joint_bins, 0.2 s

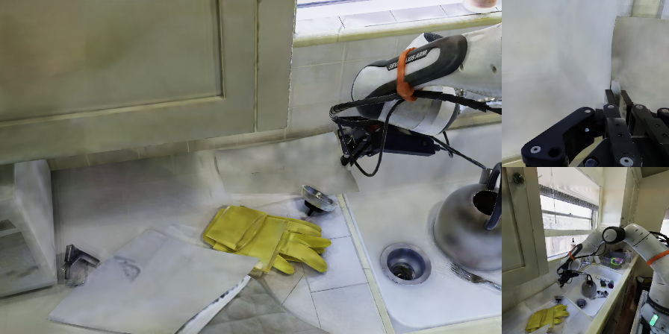R joints 7 50 8 -94 26 152 -15, 687 214 19, 11 35 -93, -8 94 34, 9. Camera -137 537 937, 67 -9 -74, -14 -99 0

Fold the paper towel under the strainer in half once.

128 128 128 128 128 128 128 0
